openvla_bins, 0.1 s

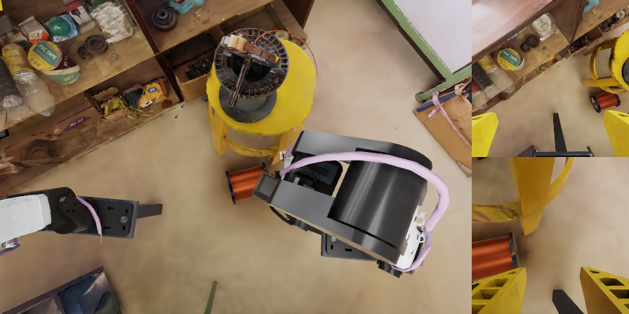R 170 43 693, 20 -37 91, 96 -9 -26, 48. L -346 -196 297, 4 -26 97, 100 7 -2, 94. Camera 1041, 0 -18 -98

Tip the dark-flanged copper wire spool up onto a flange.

126 131 134 131 126 128 129 128 128 128 128 128 128 255
